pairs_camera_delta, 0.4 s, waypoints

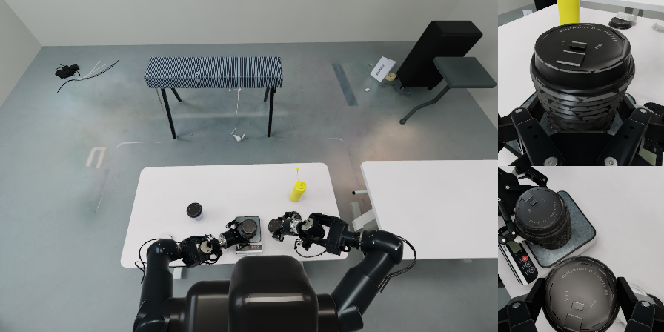R 129 285 1073, -43 19 88, 54 -73 42, 74. L -2 335 1176, 77 -18 61, 51 75 -42, 84. Camera 1252, 1 -49 -87

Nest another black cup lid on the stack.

R: position x=-95 y=-4 z=+8 rotation rx=+1.8 ry=-3.5 rz=-0.5 grip=-5 | L: position x=+0 y=+0 z=+0 rotation rx=-0.1 ry=+0.0 rz=+0.0 grip=-6
